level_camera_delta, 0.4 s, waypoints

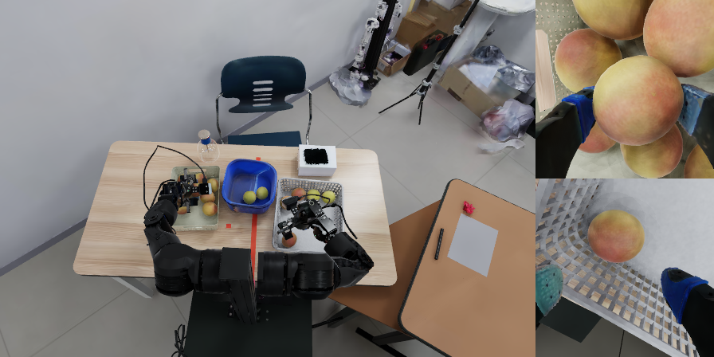R 117 1127 422, -16 99 1, 88 14 46, 66. L -263 1178 613, 20 85 48, 9 47 -88, 51. Camera 1231, 2 87 49, 100 -2 0

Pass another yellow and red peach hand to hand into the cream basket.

R500526501500500500499 L499497499500500499515
